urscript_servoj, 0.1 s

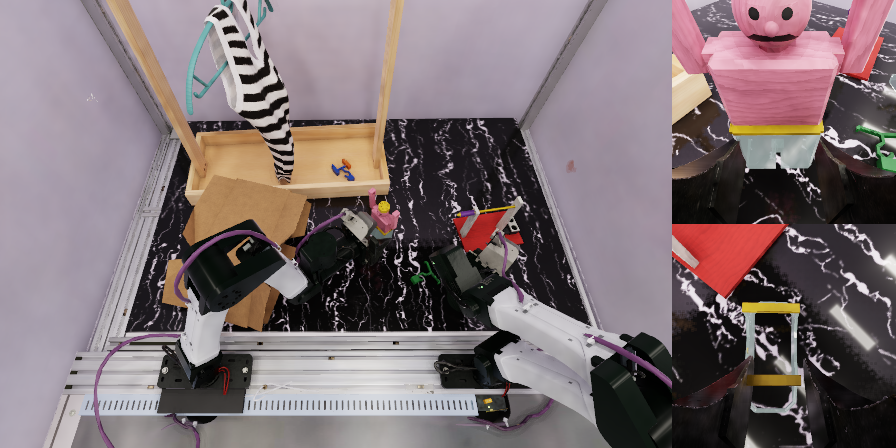R joints 30 59 18 -24 50 59, 212 -313 45, 62 -53 -58, -66 -75 -2, 40. L joints -53 117 40 75 -1 0, 307 -87 95, 61 -79 -2, -79 -61 0, 54. Camera -118 7 853, 51 2 -86, 0 -100 -2
servoj([0.5168, 1.0232, 0.3087, -0.4228, 0.8775, 1.0349]) # right
rq_move(140) # right
servoj([-0.9235, 2.0355, 0.6966, 1.3162, -0.0101, 0.0002]) # left
rq_move(97) # left

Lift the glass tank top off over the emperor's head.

servoj([0.5122, 1.0270, 0.2922, -0.4374, 0.9044, 1.0389]) # right
rq_move(157) # right
rq_move(215) # left
